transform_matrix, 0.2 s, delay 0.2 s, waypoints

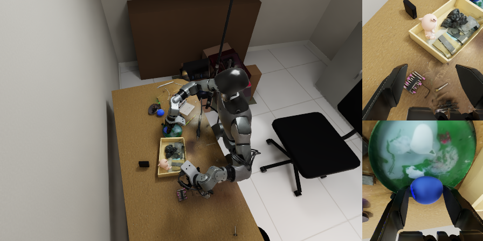R 319 -104 27, 22 3 -97, 14 99 6, 47. L 284 249 132, 41 -55 -72, -80 -60 1, 72. Camera 378 626 1079, -11 -59 -80, -98 17 1
right matrix: -0.965 0.139 0.220 0.319 0.150 0.988 0.033 -0.104 -0.213 0.065 -0.975 0.027; gripper: 0.047
left matrix: 0.439 -0.798 0.413 0.284 -0.575 -0.603 -0.553 0.249 0.690 0.005 -0.724 0.132; gripper: 0.072

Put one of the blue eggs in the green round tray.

right matrix: -0.964 0.146 0.222 0.318 0.158 0.987 0.039 -0.105 -0.213 0.072 -0.974 0.036; gripper: 0.060
left matrix: 0.436 -0.800 0.412 0.283 -0.576 -0.600 -0.555 0.249 0.691 0.005 -0.723 0.132; gripper: 0.073
